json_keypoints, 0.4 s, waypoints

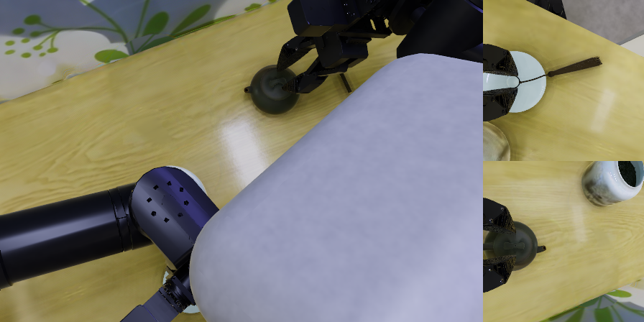R 347 -144 86, 12 52 -85, 97 -24 -1, 29. L 111 163 45, -7 25 -97, 97 26 0, 15. Camera 137 50 879, 14 -7 -99, -46 -89 0
{"right": {"points": [332.5, -205.8, 187.5, 323.2, -137.9, 86.0, 370.5, -149.7, 85.5]}, "left": {"points": [119.0, 132.5, 161.1, 127.6, 167.1, 45.2, 93.6, 158.0, 45.3]}}

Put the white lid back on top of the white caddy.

{"right": {"points": [328.7, -242.8, 245.1, 320.4, -175.9, 142.7, 369.0, -188.5, 142.9]}, "left": {"points": [123.5, 131.0, 250.0, 126.2, 164.1, 134.3, 106.9, 159.0, 134.1]}}
